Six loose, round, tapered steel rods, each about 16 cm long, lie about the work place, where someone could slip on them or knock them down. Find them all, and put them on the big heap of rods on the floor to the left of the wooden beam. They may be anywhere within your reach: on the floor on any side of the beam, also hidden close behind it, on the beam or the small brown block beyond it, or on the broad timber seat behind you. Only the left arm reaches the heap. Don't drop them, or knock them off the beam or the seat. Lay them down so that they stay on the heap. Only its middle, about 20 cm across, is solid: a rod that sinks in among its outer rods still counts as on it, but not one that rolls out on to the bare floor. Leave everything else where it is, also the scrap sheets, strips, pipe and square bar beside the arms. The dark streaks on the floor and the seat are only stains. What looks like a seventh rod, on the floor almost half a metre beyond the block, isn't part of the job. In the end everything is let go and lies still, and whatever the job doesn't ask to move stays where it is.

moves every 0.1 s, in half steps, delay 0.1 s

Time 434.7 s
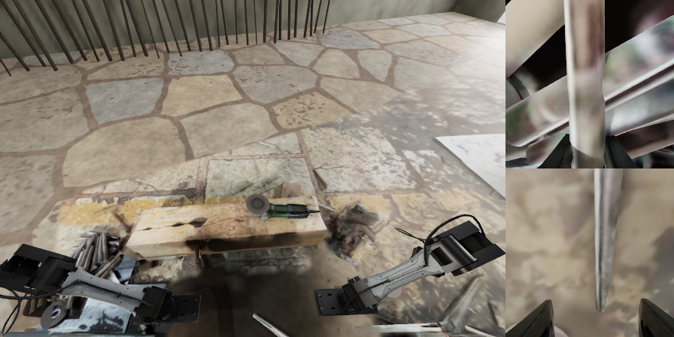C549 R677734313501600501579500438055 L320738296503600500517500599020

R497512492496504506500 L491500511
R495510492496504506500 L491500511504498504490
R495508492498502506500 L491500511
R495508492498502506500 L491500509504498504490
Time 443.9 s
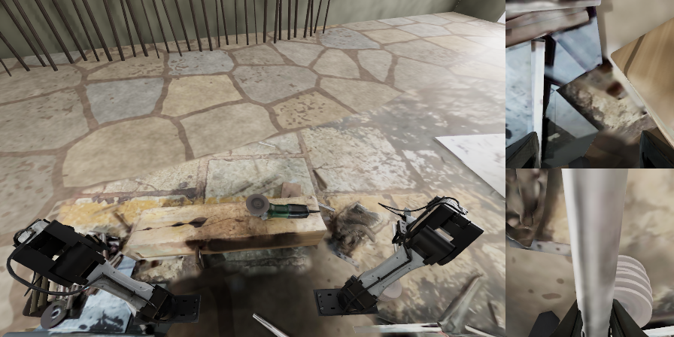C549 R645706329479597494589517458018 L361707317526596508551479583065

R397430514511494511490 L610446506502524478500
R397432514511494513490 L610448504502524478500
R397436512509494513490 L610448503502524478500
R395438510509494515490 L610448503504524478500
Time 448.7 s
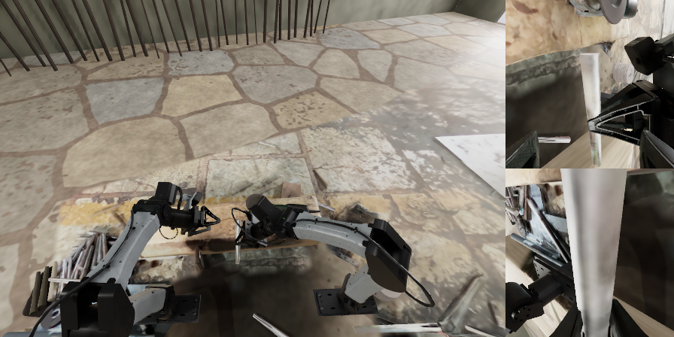C549 R485686320431571491572569496018 L467671333580559512559419501065

R439450511515496533490
R445446512516496531490
R447444512516496531490
R447444508516496531490
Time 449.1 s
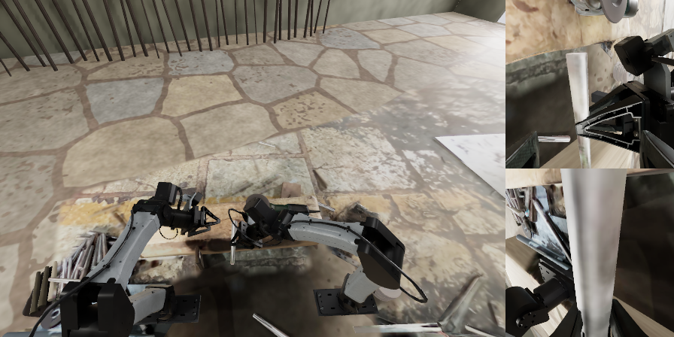C549 R482687320429570491570571495018 L467671332580559512559419502065

R443442508515494533490
R447442508515494533490
R453442508516494531490
R459438507514494529490
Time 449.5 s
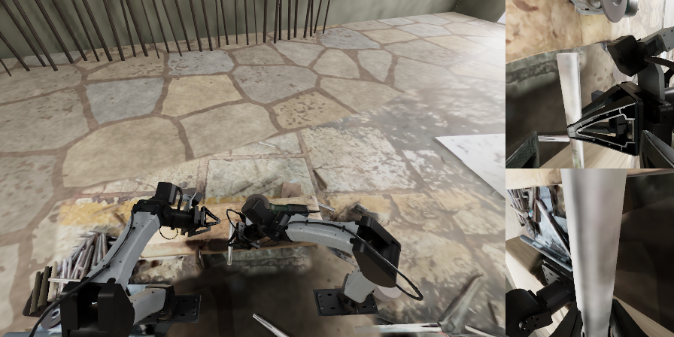C549 R480688320427568491569572494018 L467671332580559512559420501065

R461438505514494529490
R463440505514494527490
R463438505516494527490
R463440505516494527490
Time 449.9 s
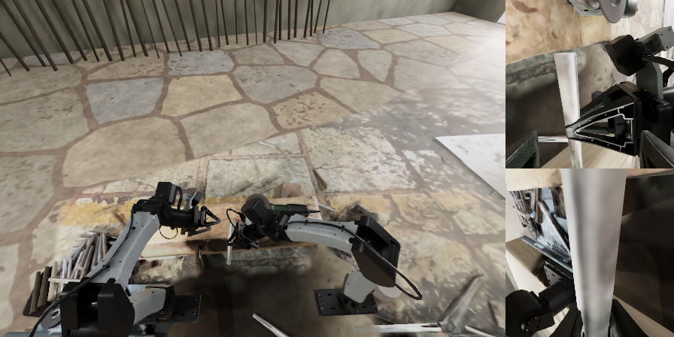C549 R479688320427568491568573494018 L467671332580559512559420501065

R463440505516494527490
R463440505516494527490
R463440505516494527490
R463440505516494527490
R467442508514494525490
R473448508512494523490
R479452508510496521490
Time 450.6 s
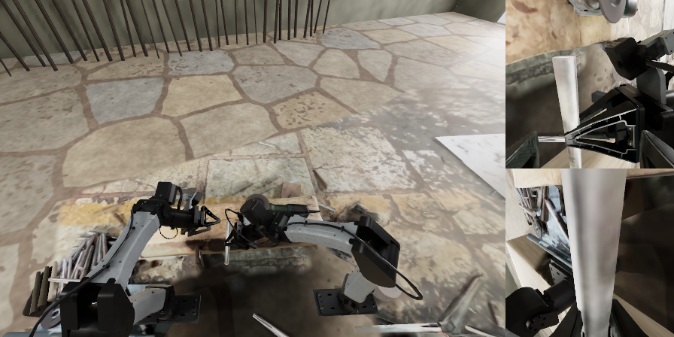C549 R477686320425565492566575496018 L467671332580559512559420501065

R481456509511496519490
R481458507511496517490
R483458507509496517490
R483460507509496517490
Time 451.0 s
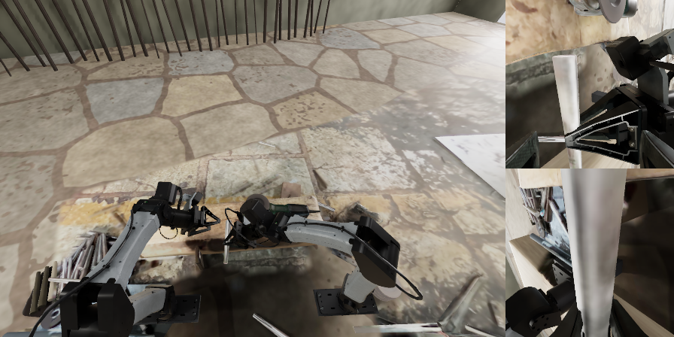C549 R477685320424565492565576496018 L467671332580559512559420501065

R483460507509496517490
R486466505509496517490 L514516501
R488472503509496515490 L526530504
R490478503509496515490 L538548505
R492482501509496515490 L535558509
R492480503509496515490 L529552514500492502500
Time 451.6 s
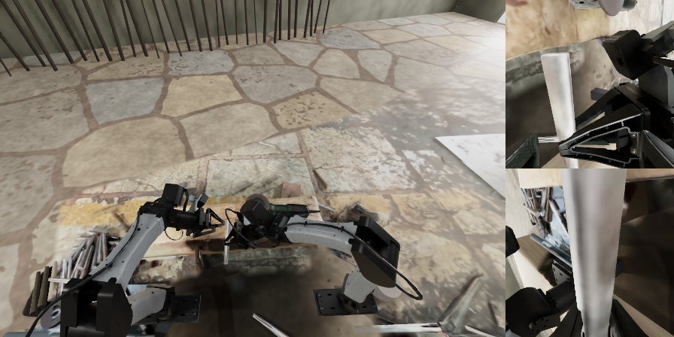C549 R477687320424564492565576497018 L473676331581558508558419499065

R488474503509496515490 L522546522502490504500
R486466505509496517490 L516540523502490504500
R483464507509496517490 L513540519502490504500
R486464505509496515490 L509536517502490504500
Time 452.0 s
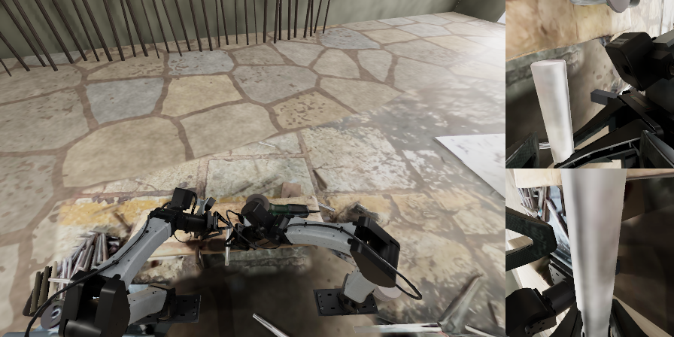C549 R477688320424564492565576497018 L478680332582557509557418499065

R486466505509496515490 L507534515500492506500
R486466505509496515490 L505530514500492506500
R486466505509496515490 L505532512500492506500
R486466505509496515490 L503534510500492506500
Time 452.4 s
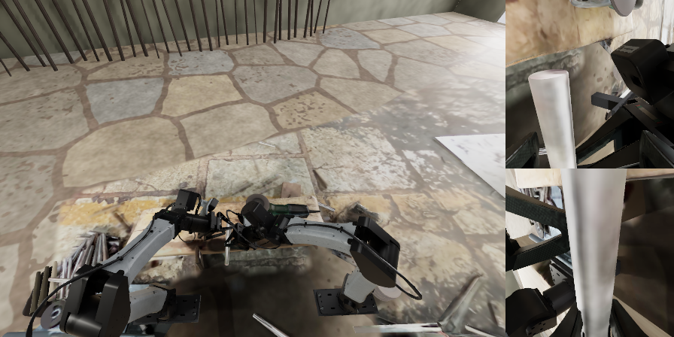C549 R477688320424564492565576497018 L480682333582557509557418499065

R486466505509496515490 L501532508500492506500
R488468505509496515490 L497528508500492506500
R490472503507496513490 L496524506500494506500
R494476504505498508490 L496522502498494506500
